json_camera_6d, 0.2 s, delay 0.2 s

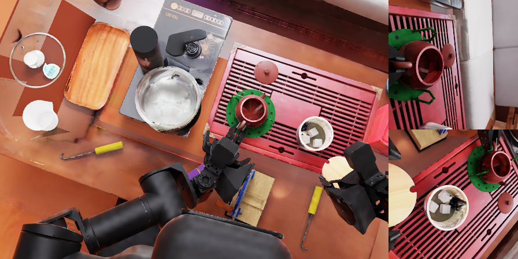R 349 97 1091, -27 -28 92, 84 -53 8, 85. L 119 1 1174, 49 -67 56, 83 55 -8, 8. Camera 1252, 0 -16 -99
{"right": {"position": [0.349, 0.097, 1.091], "rotation": [-0.470, -0.798, -0.378, 0.841, -0.534, 0.082], "gripper": 0.085}, "left": {"position": [0.119, 0.001, 1.174], "rotation": [0.254, -0.506, -0.824, 0.833, 0.548, -0.080], "gripper": 0.008}}

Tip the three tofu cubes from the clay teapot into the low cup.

{"right": {"position": [0.349, 0.097, 1.091], "rotation": [-0.469, -0.798, -0.379, 0.842, -0.534, 0.080], "gripper": 0.072}, "left": {"position": [0.120, 0.001, 1.177], "rotation": [0.254, -0.510, -0.822, 0.832, 0.548, -0.083], "gripper": 0.035}}
